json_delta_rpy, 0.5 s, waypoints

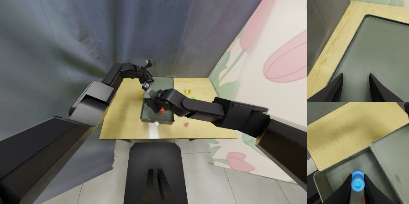R 448 43 255, 35 50 -79, 82 -57 0, 18. L 660 35 226, 23 -75 -62, -96 -28 -1, 40. Base. Camera 216 26 672, 49 -1 -87, 0 -100 0

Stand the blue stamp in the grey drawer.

{"right": {"position": {"x": 3.3, "y": 7.3, "z": -16.3}, "rotation": {"roll": -1.9, "pitch": 1.0, "yaw": 0.8}, "grip": 0.04}, "left": {"position": {"x": -5.0, "y": -0.3, "z": -8.8}, "rotation": {"roll": 0.9, "pitch": 1.3, "yaw": -0.1}}, "base": {"forward": -0.1, "left": 0.0, "turn_left": 0.0}}
